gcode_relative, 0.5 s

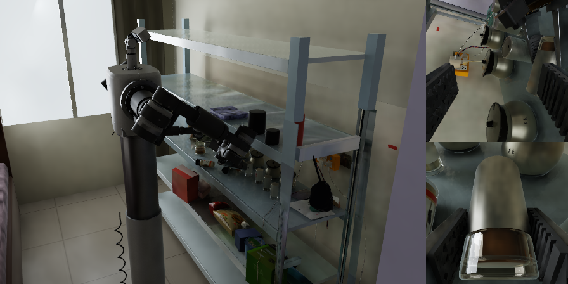R 581 103 41, 66 55 -51, 65 -76 1, 39. L 568 166 131, 42 -86 -29, -36 14 -92, 58. Camera -287 -1655 904, 35 87 -34, 93 -37 0

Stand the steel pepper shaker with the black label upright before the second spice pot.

T1 G91 G1 X2.6 Y-1.7 Z22.6 A4.2 B-5.0 C-0.4 S26.8
T2 G91 G1 X9.2 Y0.2 Z-4.4 A6.3 B-8.9 C-4.9 S58.3
